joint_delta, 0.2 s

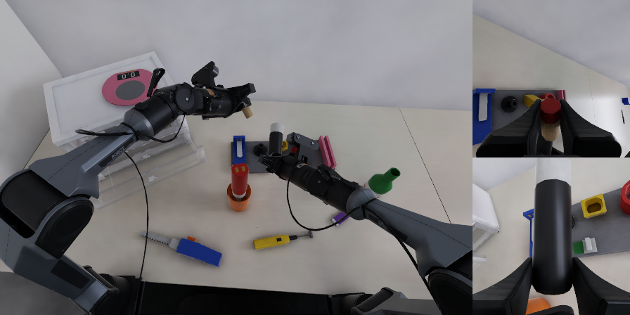R joints 23 90 -44 52 0 -12, 356 -94 134, 65 36 -67, 1 -88 -47, 41. L joints -31 104 -88 -30 29 -19, 447 6 268, 58 -57 -58, -4 -73 68, 19. Camera 3 -2 709, 53 3 -85, 7 -100 1

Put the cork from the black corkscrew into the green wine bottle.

R482526452452574668459 L500500500500500500481
